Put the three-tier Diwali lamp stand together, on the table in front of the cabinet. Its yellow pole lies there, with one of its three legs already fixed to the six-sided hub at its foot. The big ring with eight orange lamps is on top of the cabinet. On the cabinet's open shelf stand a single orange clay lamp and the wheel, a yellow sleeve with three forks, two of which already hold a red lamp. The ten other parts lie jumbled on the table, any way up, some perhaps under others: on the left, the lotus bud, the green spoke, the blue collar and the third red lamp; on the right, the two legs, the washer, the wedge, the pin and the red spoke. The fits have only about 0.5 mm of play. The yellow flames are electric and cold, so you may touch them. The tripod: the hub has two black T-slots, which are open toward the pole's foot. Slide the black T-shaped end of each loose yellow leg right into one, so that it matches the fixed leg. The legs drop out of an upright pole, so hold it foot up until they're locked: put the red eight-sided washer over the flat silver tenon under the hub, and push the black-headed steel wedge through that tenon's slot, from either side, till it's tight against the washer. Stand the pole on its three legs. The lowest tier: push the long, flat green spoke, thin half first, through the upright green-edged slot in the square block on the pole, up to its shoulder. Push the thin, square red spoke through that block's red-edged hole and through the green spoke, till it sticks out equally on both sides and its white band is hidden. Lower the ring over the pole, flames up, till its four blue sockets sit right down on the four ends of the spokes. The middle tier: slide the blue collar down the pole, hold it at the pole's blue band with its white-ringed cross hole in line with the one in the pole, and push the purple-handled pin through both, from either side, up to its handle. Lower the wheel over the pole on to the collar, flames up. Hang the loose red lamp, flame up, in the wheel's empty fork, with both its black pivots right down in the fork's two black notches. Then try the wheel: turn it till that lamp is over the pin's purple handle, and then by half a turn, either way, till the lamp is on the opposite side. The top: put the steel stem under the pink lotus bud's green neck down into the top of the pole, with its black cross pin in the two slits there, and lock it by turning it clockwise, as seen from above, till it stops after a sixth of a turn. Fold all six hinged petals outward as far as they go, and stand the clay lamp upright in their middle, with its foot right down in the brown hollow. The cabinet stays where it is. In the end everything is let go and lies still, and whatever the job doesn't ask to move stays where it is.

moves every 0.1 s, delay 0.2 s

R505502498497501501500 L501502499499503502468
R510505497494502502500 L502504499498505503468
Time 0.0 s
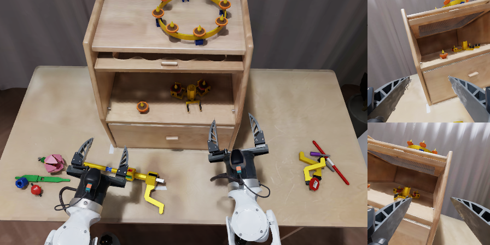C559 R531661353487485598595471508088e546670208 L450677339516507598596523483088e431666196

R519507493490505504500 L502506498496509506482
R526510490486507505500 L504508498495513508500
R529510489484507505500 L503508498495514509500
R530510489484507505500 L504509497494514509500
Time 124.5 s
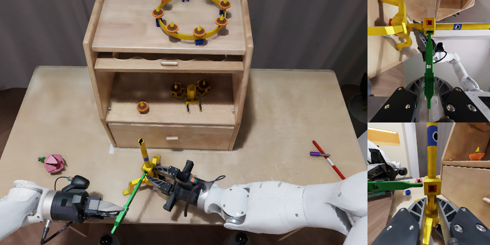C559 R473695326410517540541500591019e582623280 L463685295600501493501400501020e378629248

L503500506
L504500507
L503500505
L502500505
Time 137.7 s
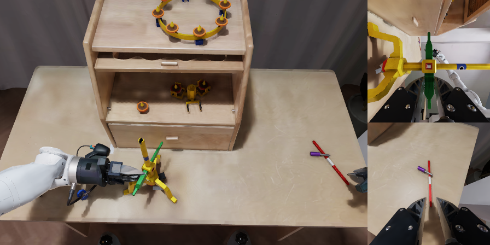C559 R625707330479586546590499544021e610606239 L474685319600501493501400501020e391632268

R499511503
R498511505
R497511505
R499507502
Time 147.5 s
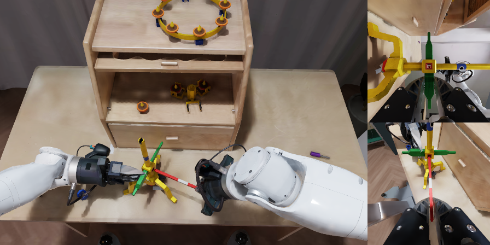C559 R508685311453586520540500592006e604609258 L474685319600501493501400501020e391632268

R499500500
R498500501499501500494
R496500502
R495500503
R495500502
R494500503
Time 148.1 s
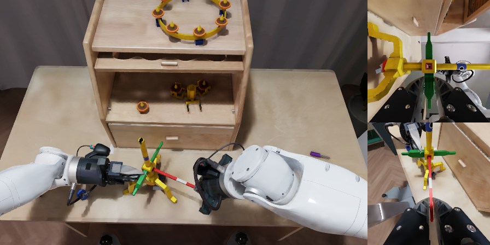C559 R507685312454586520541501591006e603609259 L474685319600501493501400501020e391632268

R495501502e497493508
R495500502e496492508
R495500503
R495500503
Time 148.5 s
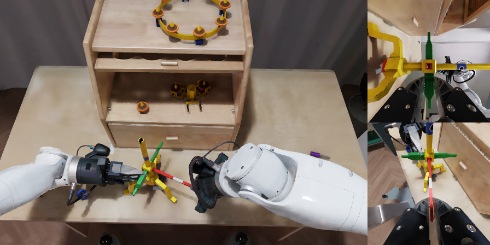C559 R504685312453586520541501591006e602609262 L474685319600501493501400501020e391632268

R495500503
R494500503
R495500503e496493508
R495500503e496491508
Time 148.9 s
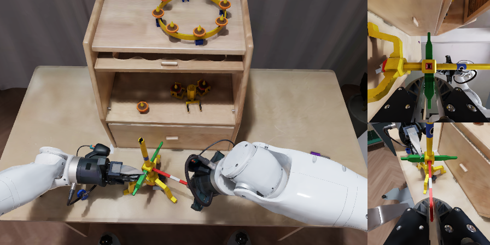C559 R502685314454586520541501591006e600608265 L474685319600501493501400501020e391632268

R495500503
R495500502
R495500503
R494500503
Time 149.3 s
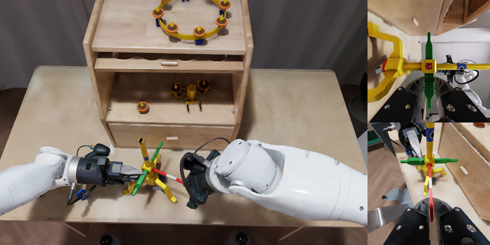C559 R500685315454586520541501591006e598607268 L474685319600501493501400501020e391632268

R495500503
R495500503e495491508
R494500503e494490509
R496500503
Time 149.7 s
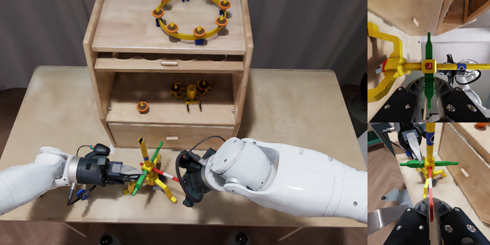C559 R498685316453586520541501591006e597607270 L474685319600501493501400501020e391632268

R496500503
R494500503
R495500503
R495500503e494492507
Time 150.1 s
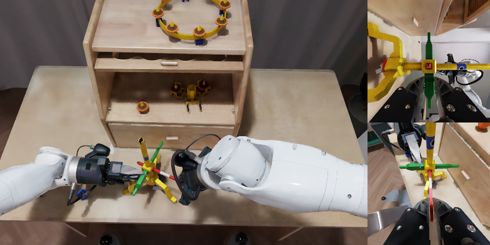C559 R495685317454586520541501591006e594604273 L474685319600501493501400501020e391632268

R494500503e493491508
R496500503
R495500503
R494500503
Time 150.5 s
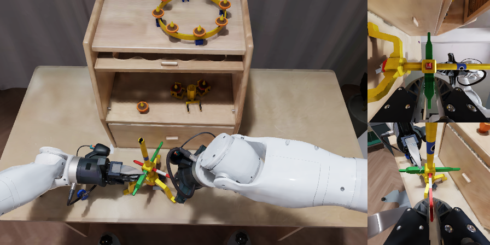C559 R493685318454586520541501591006e592603275 L474685319600501493501400501020e391632268

R495500503
R495500503
R494500503e493492507
R495500503e493491507
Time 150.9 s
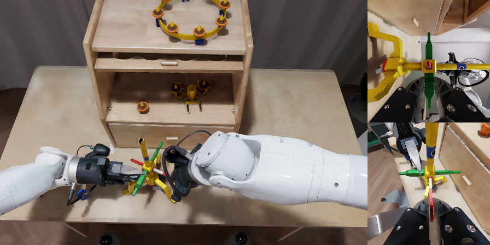C559 R491685319454586520541501591006e590602277 L474685319600501493501400501020e391632268

R496500503
R495500503
R495500503
R495500503
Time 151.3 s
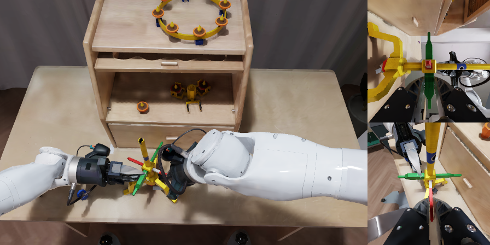C559 R489685320454586520541501591006e588600280 L474685319600501493501400501020e391632268

R494500503
R495500503e493494506
R495500503e493493506
R495500503
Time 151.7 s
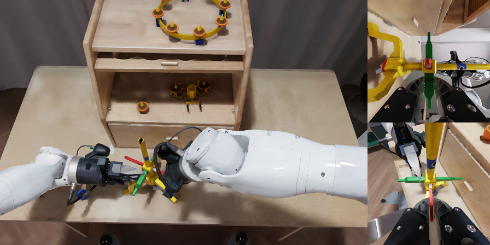C559 R486685321453586520541501591006e586600282 L474685319600501493501400501020e391632268

R497500502
hold
hold
hold
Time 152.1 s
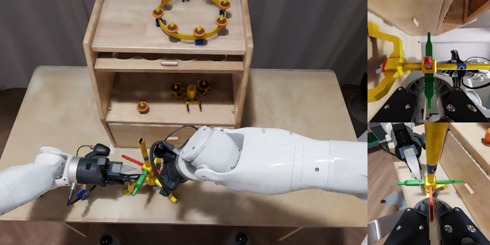C559 R485685321454586520541501591006e584599283 L474685319600501493501400501020e391632268

R499500501
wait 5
R499500500500500500514 L500500500499500500514
R499500500500500500508 L500500500499500500508
L501501500500500500505
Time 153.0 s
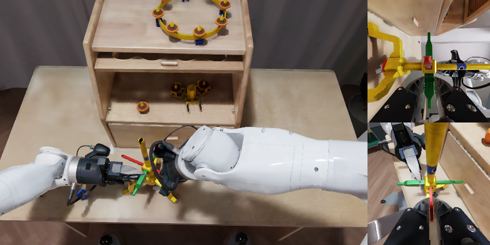C559 R484685322454586520541501591009e584599283 L474685319600501493501400501022e391632268

L500502499
L500502499
L500502499
hold
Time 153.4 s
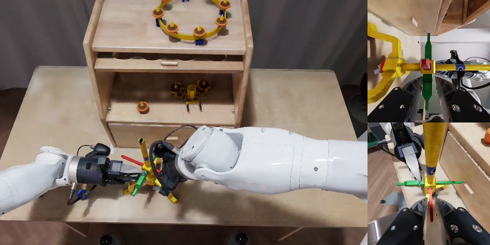C559 R484685322454586520541501591014e584599283 L474685319600500493500400501028e391632268

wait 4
R502496499 L494501500
R505492498 L489500501
R510483498 L479500503
R512476496 L473499503
R514471504505498499518 L473502503503498505528
R516469511508495497518 L476505501506498508528
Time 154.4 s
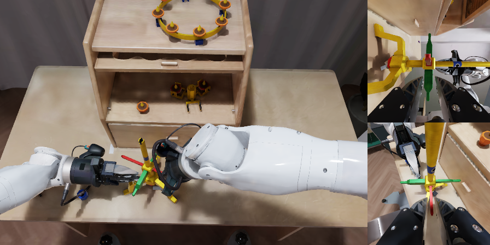C559 R487681320454587519541502591014e586597281 L468685318600500493500400501028e390631268

R510481509505497498510e504482493 L487501500504499504515
R509482514507496498500e501481495 L492502499505499506500
R513480518509493495500 L490504497508499510500
R513478521509495496500 L489501499508498509500
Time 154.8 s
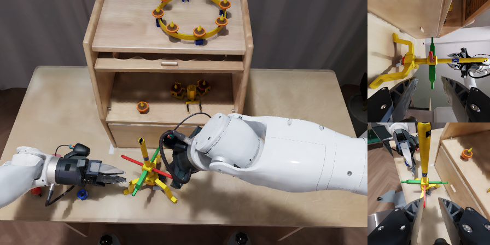C559 R491671324455586524536493593031e590591277 L460688318599510495510401496055e386628265

R514477522510495496500 L491502498508499508500
R516476522511493496500 L489503497508498509500
R514477521510494496500 L489502498508498509500
R514478521509495496500 L490501498508499509500
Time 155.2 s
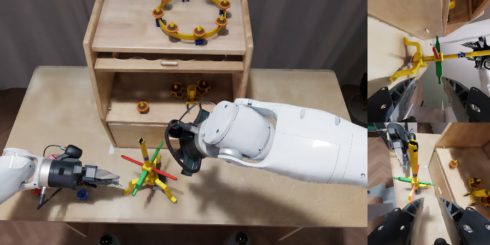C559 R496662332457585532525477594031e591585274 L455691317597525500525404485055e380622260

R514476522510494496500 L490503498509499510500
R514477521510495496500 L491502498508499509500
R514477521510494496500 L491502497507499509500
R515476523511493496500 L489503498508498510500
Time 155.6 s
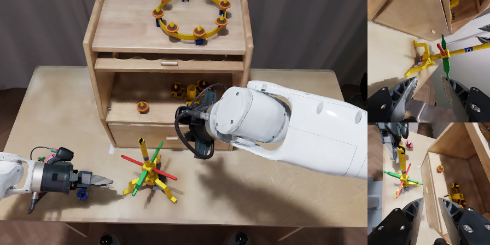C559 R501653340459582540514463592031e593580270 L450693316592539506540412475055e376618253

R515478521509495497500 L490502498508498509500
R514478520509495496500 L491502497508499509500
R515475523511494495500 L490503497509499510500
R514477521510495496500 L491502498508499508500
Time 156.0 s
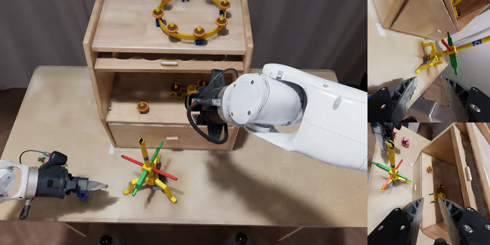C559 R506644348458578547502449586031e594577267 L445696314584552513553422467055e372613246

R515478521509495497500 L491502498507499508500
R516476522510493496500 L489504498508498510500
R516477521509495496500 L490503497508498509500
R515478520509495497500 L491503496507499509500
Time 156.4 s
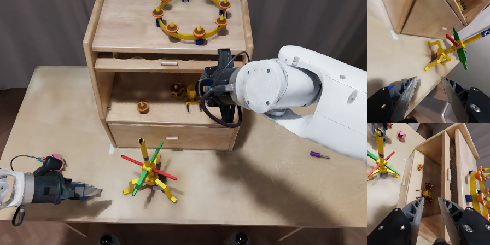C559 R511634357458573554490437577031e594575265 L439698313576562522565435460055e370610240

R515476522511494496500 L489505496508499510500
R516478521510495496500 L491504496507499509500
R515478520509494496500 L491505495507499509500
R515478521509494496500 L490505496508499510500
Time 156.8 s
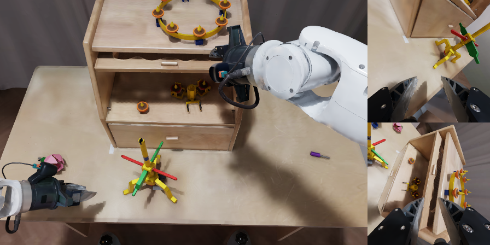C559 R516624365456566560479427565031e595574263 L434700312565570531575451455055e369607234

R515479520509496497500e502505500 L491505495506498509500
R509489511505498498500e502505501 L497502496503499504500
R506492508503498499500 L494503496506499507500
R506490509504497498500 L487506497509498511500
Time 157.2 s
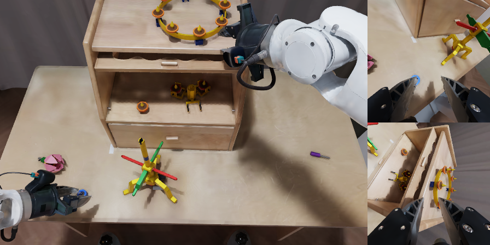C559 R521616373454561565471421554031e595574263 L430702311554574539581466453055e369605229

R506491508503498499500 L493505494505499507500
R503496504 L494504495504499506500
R502499502 L493503497505499507500
L494503496504499506500
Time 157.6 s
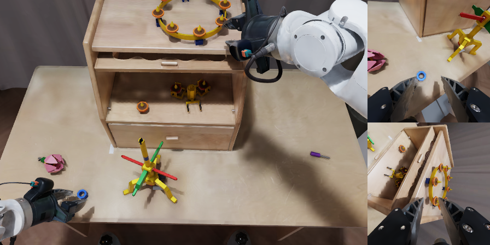C559 R522613376453559566468419549031e595575263 L425704310544576548586481452055e368603226

L495503498504500505500
L496503498504500504500
L496503498503499504500
L495503497503499505500
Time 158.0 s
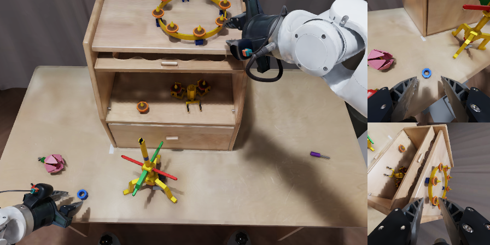C559 R523613376453559566468419549031e595575263 L422706309536576553587492452055e368603225

L497501498503500503500
L500501498
hold
hold
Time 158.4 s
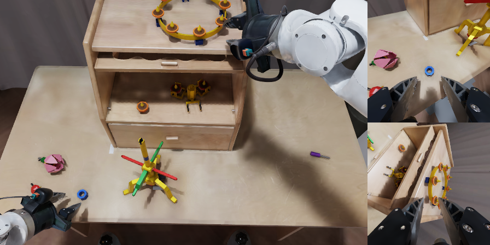C559 R523613376453559566468419549031e595575263 L421707308532576557588499452055e368602224

hold
R498502502501500500489
R497504504501500500489
R493510508499500500493
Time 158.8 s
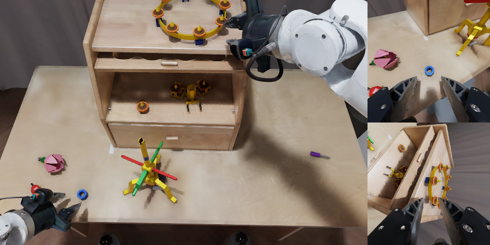C559 R523613376453558566468419549029e595575263 L421707308532576557588499453055e368602224

R492512512
R494509508
R496507507
R495507508
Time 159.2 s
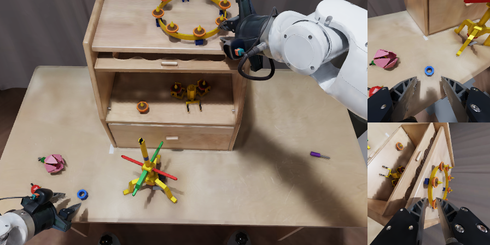C559 R520617380453559566468419549020e592575267 L421707308532576557588499452055e368602224

R495507507
R497504503
R497503503
R496503504
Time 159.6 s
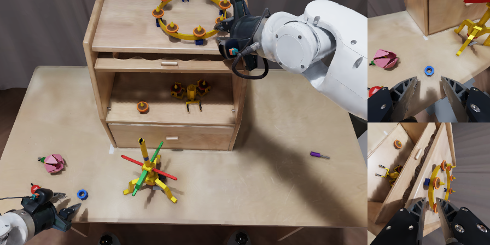C559 R518619382453559566468419549020e591575269 L421707308532576557588499452055e368602224

R496504505
R497503504
R497503503
R497503503
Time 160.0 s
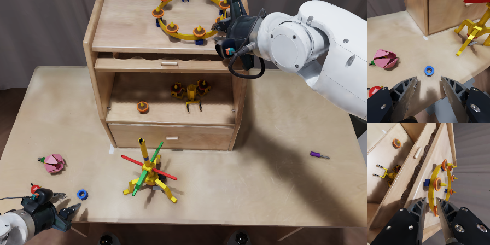C559 R517620384453559566468419549020e589575271 L421707308532576557588499452055e368602224

R498501502
hold
hold
hold
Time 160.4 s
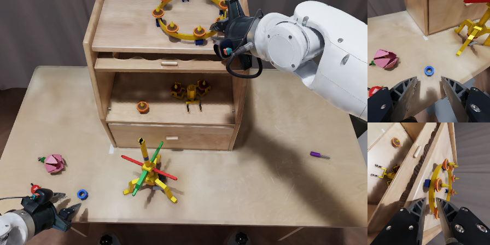C559 R516621385453559566468419549020e589575272 L421707308532576557588499452055e368602224

hold
R500500499500500500480
R500500499500500500480
R500500500500500500488
R500500500500500500487
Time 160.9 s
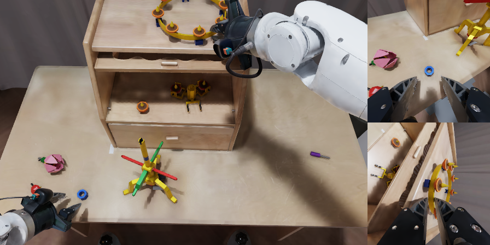C559 R516621385453559566468419549013e589575272 L421707308532576557588499452055e368602224

R500500500500500500487
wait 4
R500496500
R500491500
R501480492502498500490
R502469485504496500490
R503463472507492501490
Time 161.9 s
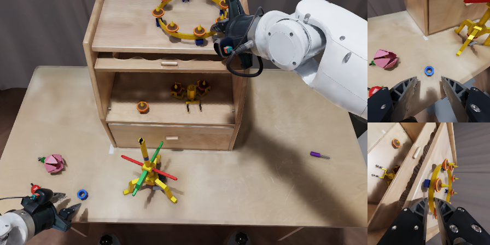C559 R516619384453559565467419549013e589575271 L421707308532576557588499452055e368602224

R502462461508488502490
R501471461507489502490
R499478466506490502490
R498483467505490502490e516518479
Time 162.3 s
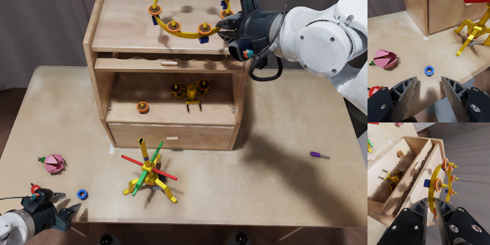C559 R518606372444553563463415538013e597576261 L421707308532576557588499452055e368602224

R499488481503494501490e510514488
R495495479502493501490
R493500469503490501490
R494501466504489502490
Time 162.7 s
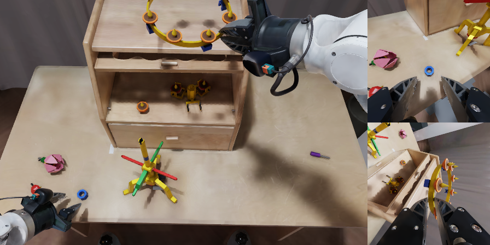C559 R517601359434548558460412527013e603582252 L421707308532576557588499452055e368602224

R490507469502488501490
R487514472501488501490
R486518472500489501490
R493513483499494500490
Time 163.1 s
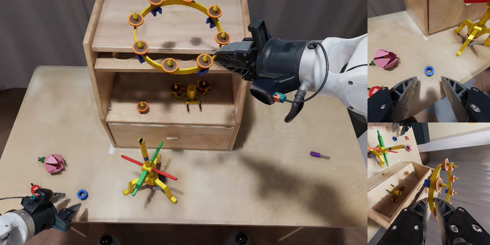C559 R513603347425545549458411518013e606586248 L421707308532576557588499452055e368602224

R491515487499493500490
R487521483499490499490
R485528480497489498490
R490517488498493499490
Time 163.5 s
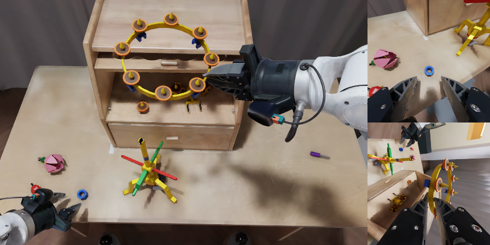C559 R509610339420546538455411513013e607589246 L421707308532576557588499452055e368602224

R490518490498493499490e498504508
R486523486497489498490e496503513
R485525485496489497490
R485525487496488496490
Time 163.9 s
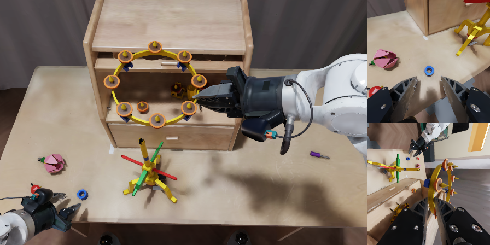C559 R504619333417549526451413509013e606589249 L421707308532576557588499452055e368602224

R484528486496486495490
R490522492497491496490
R493523495497494497490
R493529494497493497490
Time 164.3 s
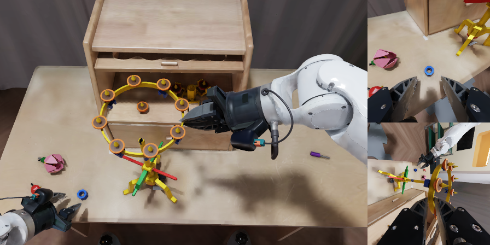C559 R498630326417556508444417504013e603588257 L421707308532576557588499452055e368602224

R496521495497495498490
R499522499
R499529501
R499524499e501514503
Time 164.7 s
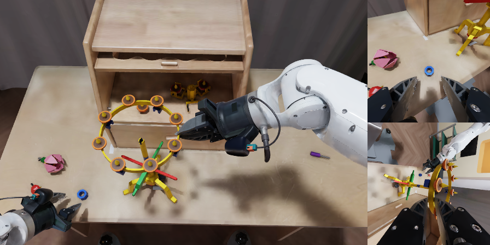C559 R496639325419559500441419502013e600589262 L421707308532576557588499452055e368602224

R499524499e501515503
R500529501
R500524500
R499524500
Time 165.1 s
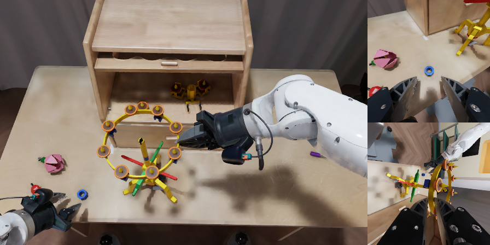C559 R496650325419559500441419501013e600594264 L421707308532576557588499452055e368602224

R499530500
R500524499
R500522499
R499523501
